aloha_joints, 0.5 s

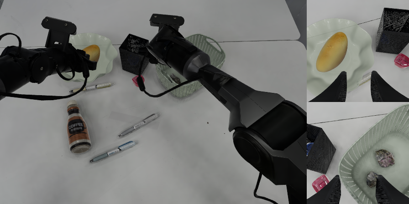R joints 35 130 -113 -28 53 54, 499 -47 151, 58 -5 -81, -10 -99 -2, 37. L joints -16 99 -68 4 17 -2, 462 183 185, 68 -18 -71, -27 -96 -1, 25. Camera 22 -14 695, 51 0 -86, 1 -100 0
[-0.287, 1.727, -1.191, 0.061, 0.290, -0.037, 0.25, 0.620, 2.263, -1.965, -0.494, 0.926, 0.942, 0.37]

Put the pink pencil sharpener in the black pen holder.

[-0.287, 1.727, -1.191, 0.061, 0.290, -0.037, 0.24, 0.788, 2.363, -1.989, -0.766, 0.878, 1.169, 0.38]
